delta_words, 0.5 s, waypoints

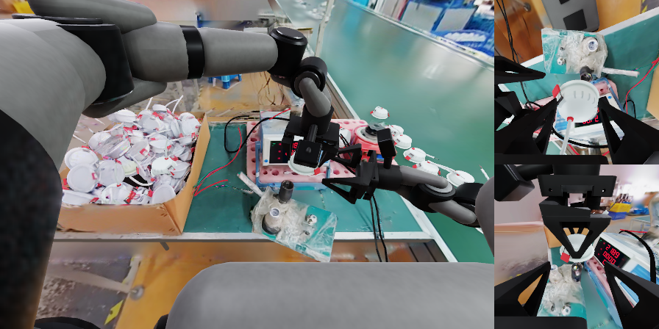R 193 346 325, -93 13 36, 36 1 93, 89. L 137 334 344, 0 100 -1, -94 1 34, 68. Base. Camera 556, 0 72 70, 100 0 0

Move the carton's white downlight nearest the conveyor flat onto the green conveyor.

R left 19 away 7 tipaway 0 L up 1 tipaway 0 close 23 B500500500
